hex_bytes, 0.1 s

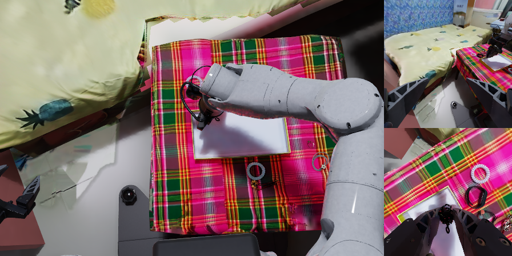R 46 1098 348, -14 99 5, 46 2 89, 25. L -401 908 140, 27 57 78, 95 -3 -31, 79. Camera 1169, 0 96 27, 100 0 0

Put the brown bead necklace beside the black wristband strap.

8B186882280181481AD0B800800800800800800000
